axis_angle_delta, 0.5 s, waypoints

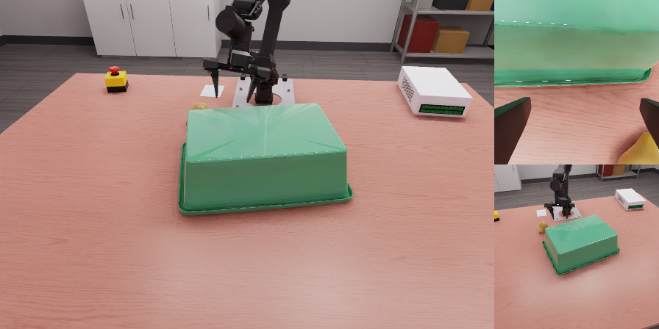R 247 -86 129, 49 -11 -86, 12 -97 20, 84. Camera 1130 12 545, -80 -5 -59, -6 100 0

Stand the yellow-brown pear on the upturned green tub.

position: -2.6 -7.0 -0.4; rotation: 0.28 0.69 -0.67 33.6; gripper: 8.4
